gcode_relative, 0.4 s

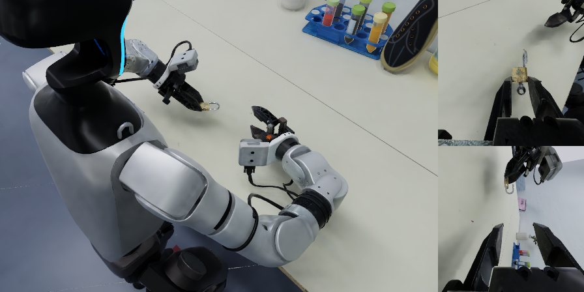R 290 -45 100, 25 95 -18, 17 14 97, 43. L 257 95 65, 38 -69 -62, -76 -61 21, 23. Camera -121 -357 669, 43 44 -79, 71 -70 0

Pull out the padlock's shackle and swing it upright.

T1 G91 G1 X3.9 Y-15.3 Z1.7 A0.1 B-0.1 C-0.2 S50.1
T2 G91 G1 X-17.2 Y54.2 Z-21.5 A4.3 B-1.9 C24.5 S0.0
